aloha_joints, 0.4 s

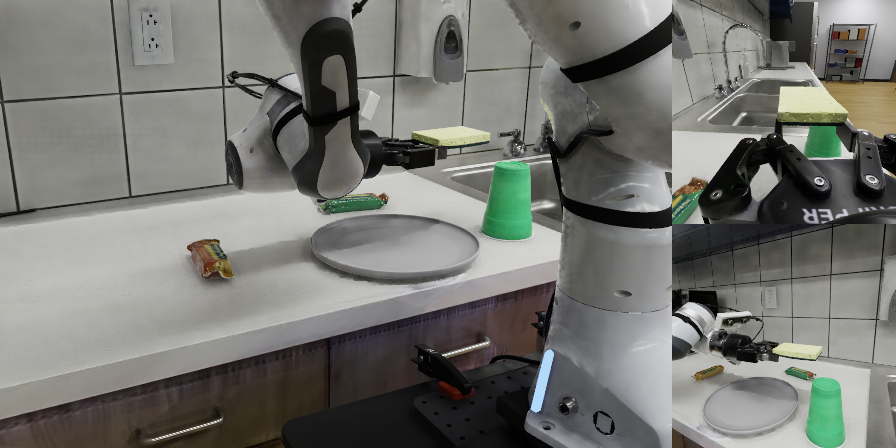R joints 76 40 -54 -133 -55 111 -38, 472 -91 150, 11 -99 -5, -99 -11 3, 64. Camera -455 546 402, 84 -43 -32, -45 -89 0
[1.319, 0.692, -0.950, -2.326, -0.953, 1.932, -0.671, 0.72]

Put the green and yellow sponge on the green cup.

[1.291, 0.639, -1.047, -2.523, -1.152, 2.038, -0.511, 0.26]
